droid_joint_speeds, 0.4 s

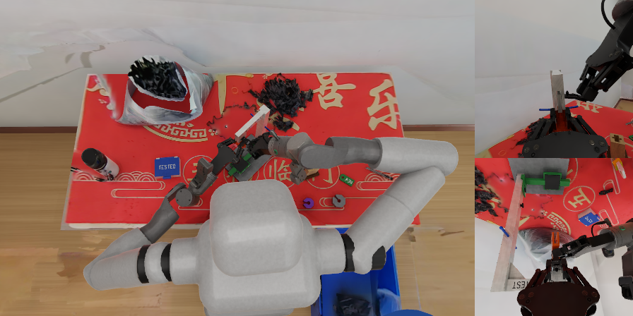R joints 94 50 -79 -132 -37 -47 56, 332 -18 324, 39 44 -81, -75 66 0, 17. L joints 6 48 40 -122 -30 -22 0, 363 16 292, 64 -71 27, -74 -67 0, 15. Camera 0 44 1200, 32 -1 -95, -5 -100 0

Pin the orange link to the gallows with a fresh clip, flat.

[0.08, -0.11, -0.05, 0.05, 0.19, 0.08, 0.18, 1.00, 0.00, 0.00, 0.00, 0.00, 0.00, 0.00, 0.00, 1.00]
